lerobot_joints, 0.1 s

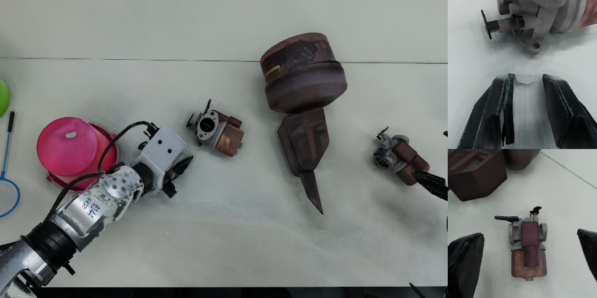R joints -47 -60 9 80 21 -20 87, 296 -331 118, 53 59 -61, 74 -67 -1, 79. L joints -38 41 -51 10 -45 22 -5, 316 55 10, 53 -53 -66, -70 -71 1, 25. Camera 159 3 721, 23 -3 -97, 1 -100 3
{"right_j1.pos": -46.7, "right_j2.pos": -60.4, "right_j3.pos": 8.8, "right_j4.pos": 80.4, "right_j5.pos": 20.8, "right_j6.pos": -19.9, "right_j7.pos": 87.4, "right_grip.pos": 99, "left_j1.pos": -38.0, "left_j2.pos": 40.7, "left_j3.pos": -50.7, "left_j4.pos": 9.8, "left_j5.pos": -45.1, "left_j6.pos": 21.8, "left_j7.pos": -4.5, "left_grip.pos": 31}

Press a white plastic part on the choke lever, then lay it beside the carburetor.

{"right_j1.pos": -38.5, "right_j2.pos": -64.3, "right_j3.pos": 13.8, "right_j4.pos": 55.2, "right_j5.pos": 19.8, "right_j6.pos": -1.6, "right_j7.pos": 77.4, "right_grip.pos": 100, "left_j1.pos": -38.1, "left_j2.pos": 41.1, "left_j3.pos": -50.4, "left_j4.pos": 9.1, "left_j5.pos": -45.5, "left_j6.pos": 22.2, "left_j7.pos": -4.3, "left_grip.pos": 32}
